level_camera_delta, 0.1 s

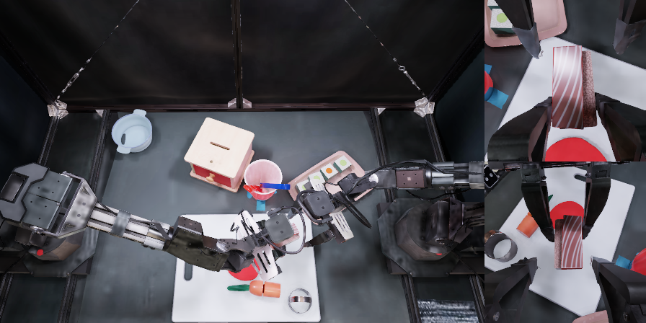R 119 805 221, -63 71 -30, -42 0 91, 59. L 69 828 202, 60 73 31, 43 3 -90, 37. Camera 937, -1 89 45, 100 2 0

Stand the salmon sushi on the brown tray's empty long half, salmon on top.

R495506495500499500501 L508488496499502496463
